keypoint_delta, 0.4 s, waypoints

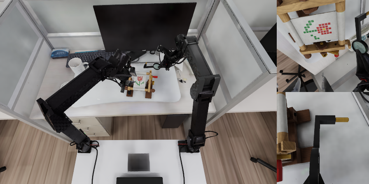R 122 689 573, -66 75 4, 28 19 94, 8. L -29 629 440, 47 82 32, 24 -47 85, 29. Camera 833, -1 87 50, 100 1 0

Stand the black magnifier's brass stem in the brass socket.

R514421433502502529509506506 L530468478499472532499484553
